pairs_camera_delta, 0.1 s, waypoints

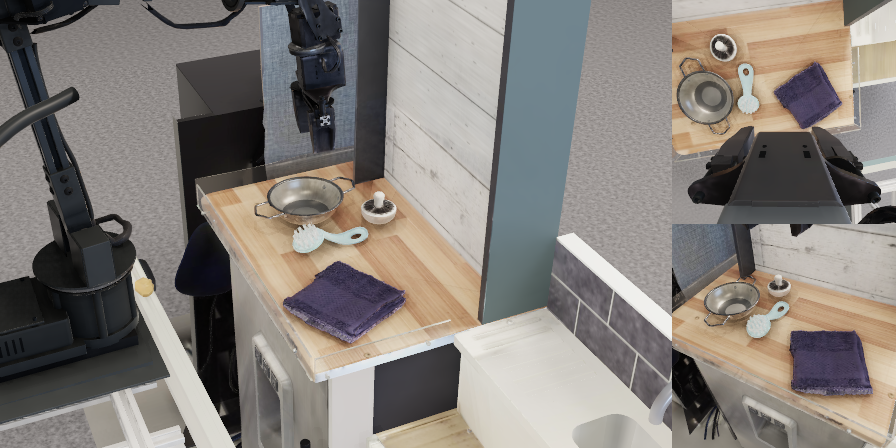R -23 -104 1133, 8 88 48, 27 44 -86, 56. Camera 716, 0 -84 -54

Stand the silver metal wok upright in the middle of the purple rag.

position x=-20 y=-7 z=+67 rotation rx=-2.7 ry=-11.8 rz=-8.2 grip=-2
